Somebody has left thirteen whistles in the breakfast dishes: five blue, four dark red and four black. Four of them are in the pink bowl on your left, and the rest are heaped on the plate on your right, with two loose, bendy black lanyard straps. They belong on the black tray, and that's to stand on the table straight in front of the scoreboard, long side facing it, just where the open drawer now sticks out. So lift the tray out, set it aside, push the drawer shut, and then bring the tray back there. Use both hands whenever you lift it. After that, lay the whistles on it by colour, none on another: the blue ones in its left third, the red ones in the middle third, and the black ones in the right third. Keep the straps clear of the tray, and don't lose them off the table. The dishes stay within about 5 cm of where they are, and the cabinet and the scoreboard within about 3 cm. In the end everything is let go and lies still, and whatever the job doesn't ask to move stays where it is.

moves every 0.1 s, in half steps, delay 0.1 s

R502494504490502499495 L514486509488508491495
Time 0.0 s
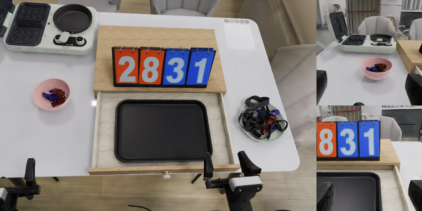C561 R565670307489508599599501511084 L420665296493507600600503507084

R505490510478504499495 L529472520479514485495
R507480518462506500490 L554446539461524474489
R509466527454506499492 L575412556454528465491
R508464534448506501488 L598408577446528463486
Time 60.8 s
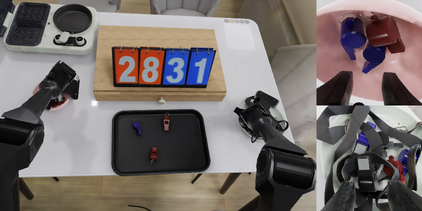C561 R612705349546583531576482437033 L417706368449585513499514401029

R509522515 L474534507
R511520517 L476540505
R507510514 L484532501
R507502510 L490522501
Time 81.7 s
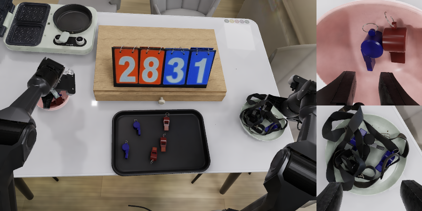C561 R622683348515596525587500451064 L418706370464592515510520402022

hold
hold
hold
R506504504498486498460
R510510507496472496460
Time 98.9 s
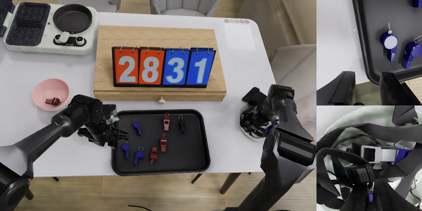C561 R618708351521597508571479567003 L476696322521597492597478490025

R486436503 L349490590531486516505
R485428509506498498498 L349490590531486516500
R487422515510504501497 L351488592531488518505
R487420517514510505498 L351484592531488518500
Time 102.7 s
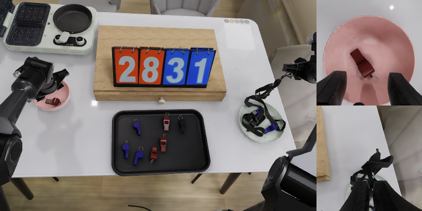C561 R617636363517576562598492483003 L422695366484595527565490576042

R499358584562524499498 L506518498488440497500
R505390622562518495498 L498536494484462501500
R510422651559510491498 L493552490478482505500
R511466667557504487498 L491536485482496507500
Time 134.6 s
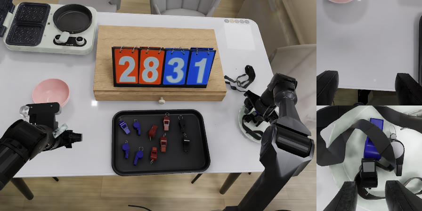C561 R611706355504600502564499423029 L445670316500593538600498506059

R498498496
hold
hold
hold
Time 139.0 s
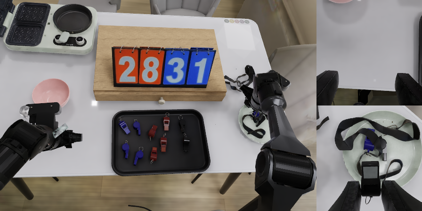C561 R605684353535592517565489425021 L445670316500593538600498506059

R500496504
hold
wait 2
R477508483496492504490
R454516465492486508490
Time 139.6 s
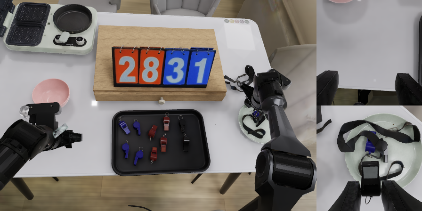C561 R605683353535592519565490425021 L445670316500593538600498506059

R419532436483474513490
R391546414477466519490
R373554399473460523490
R366558393471458524490
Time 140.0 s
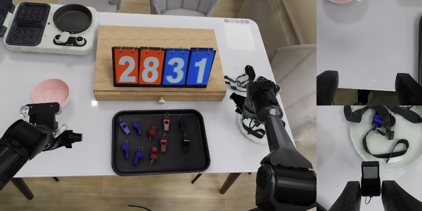C561 R593686344527595517576490435021 L445670316500593538600498506059

R362560388469456524490
R362560384467456524490
R368560385465458524490
R376562385463458524490
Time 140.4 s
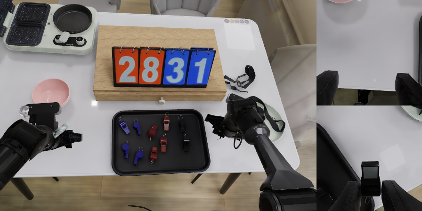C561 R571692328511599511590494458021 L445670316500593538600498506059

R405574405467470516490
R432584424473480511490
R463590450482492507490
R482596465484500503490
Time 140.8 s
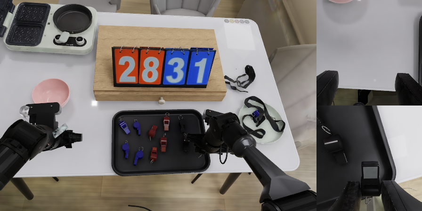C561 R557700317502600503597499475021 L445670316500593538600498506059

R490584471484502503490
R493572474484502501490
R496550472484504501514
R496536470484504501509
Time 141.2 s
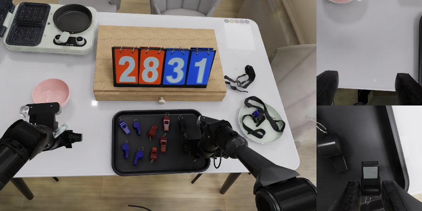C561 R555710317501600504597500476022 L445670316500593538600498506059

R498526468484504501505
R498524466482504499500
R498498466482504499500
R498472466482504501500
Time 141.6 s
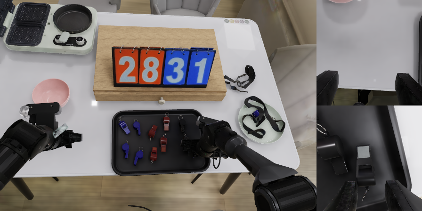C561 R555710317501600504597500477029 L445670316500593538600498506059

R508444472484504499500
R515430481486506499500
R552444499492508498507
R589462517496512496507
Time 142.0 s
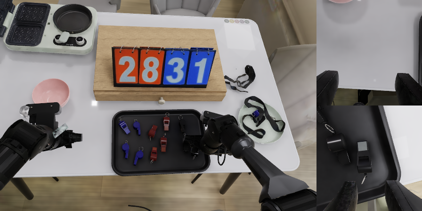C561 R557699318502600505597500475030 L445670316500593538600498506059

R618476532500514494510
R632480545504514494507
R638482550506514494510
R637484554506512496508
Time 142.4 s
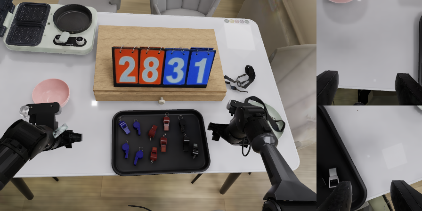C561 R577691326506599512594498466043 L445670316500593538600498506059

R637486560508512496510
R635484563510512499507
R629484565512514501509
R623484565514514501507
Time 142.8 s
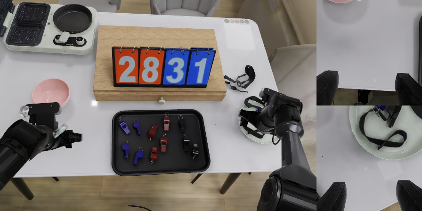C561 R602685336513597519591496458056 L445670316500593538600498506059

R599490555512510503507
R580496546512508503500
R541504528508504504500
R515508517504502506500
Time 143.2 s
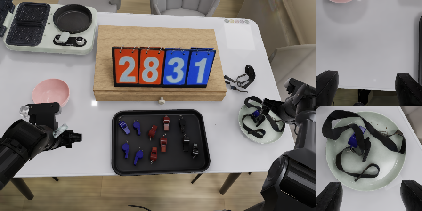C561 R619682344517595525588497453065 L445670316500593538600498506059

R497510510502502508500
R494510508502502508500
R494512506502502508500
R494512506502502508500
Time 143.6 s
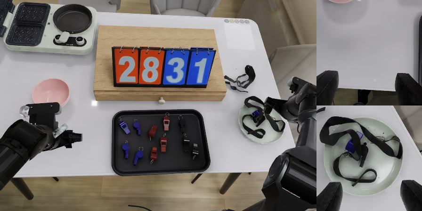C561 R621682345517595526588497452065 L445670316500593538600498506059

R496510504
R496506504
hold
hold
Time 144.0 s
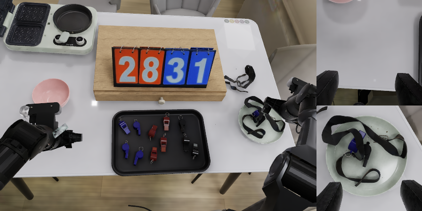C561 R620683346514596526588500452065 L445670316500593538600498506059

hold
hold
R501504510496484496463
R503508522494468492463
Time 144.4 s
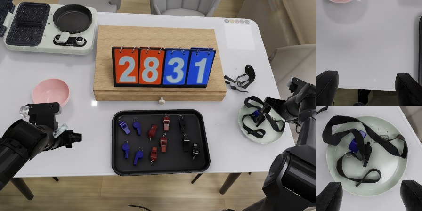C561 R620683346514596526588500452057 L445670316500593538600498506059

R504510538491444483478
R501512548489428481500
R501510554487418477500
R499510554485416477500
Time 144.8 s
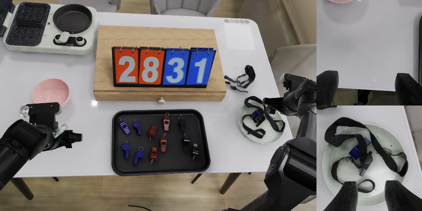C561 R622686352514596526598491480028 L445670316500593538600498506059

R497508552483416477500
R497506552483416477500
R497504550483414477500
R499502548483414477500
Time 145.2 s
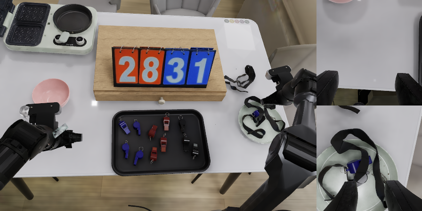C561 R623689363512596525594481528028 L445670316500593538600498506059

R500502540483418477500
R498502534483422477500
R499520524483446487500
R499538518482470497500
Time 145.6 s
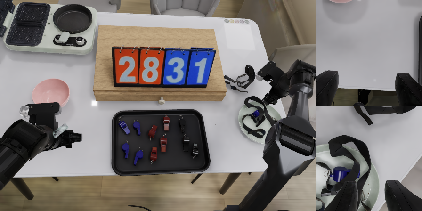C561 R623693371511597523569476568028 L445670316500593538600498506059

R498546508486490501500
R498544502492496502500
R496536502
R498534506498498498500
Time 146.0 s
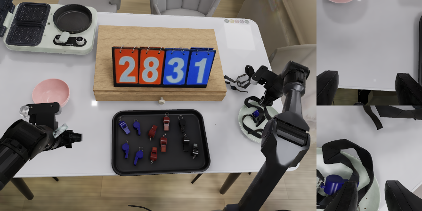C561 R624703374509598517564481574028 L445670316500593538600498506059

R496534504
R496534500
R494516498
R494498496
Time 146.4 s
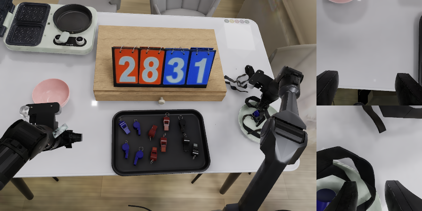C561 R625712375508598517564481574028 L445670316500593538600498506059

R492486494
R492484492
R492484492
R492484492498498498493
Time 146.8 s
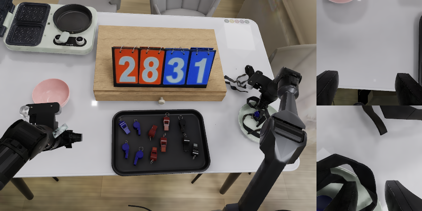C561 R625713375509598517564481575028 L445670316500593538600498506059

R494484492498498500493
R496484496
R496486498
R498490500
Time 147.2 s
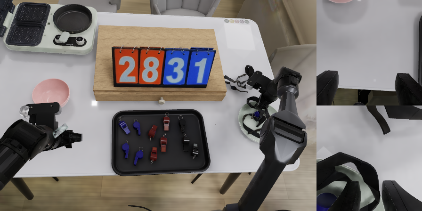C561 R624712375509598516563482575022 L445670316500593538600498506059

R500494500
hold
hold
R500498502500500500478
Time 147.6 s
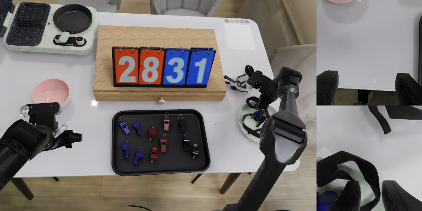C561 R624711374509598516563482575022 L445670316500593538600498506059

R500498502500500500478
R500498502500500500492
R500504502
R500504502
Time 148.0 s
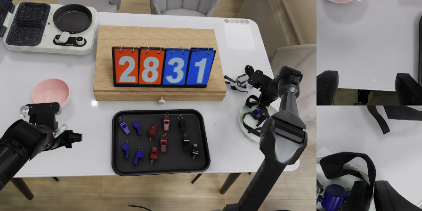C561 R624710374509598516563482575005 L445670316500593538600498506059

R500504500
R500504500
R500506500
R498488496
R496470492502500498496
R497456490
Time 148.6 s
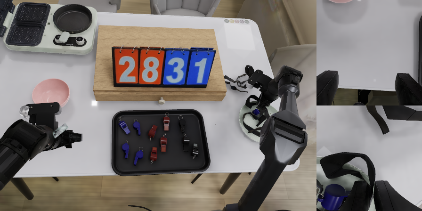C561 R624710374509598516563482575004 L445670316500593538600498506059

R495446490
R495442486504500498496
R495440486506500496496
R493438480510508499496
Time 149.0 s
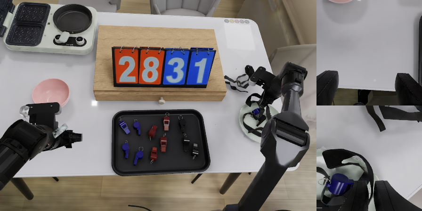C561 R623702373509598518563480575004 L445670316500593538600498506059

R488442469510514501496
R481450445507536510496
R476456431509558521496
R474456418509572527496
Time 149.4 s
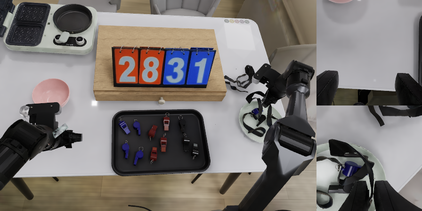C561 R620692367510597520570478568004 L445670316500593538600498506059

R473456414508576529496
R472460420506570528496
R472466422504566528496
R481486449503544520496
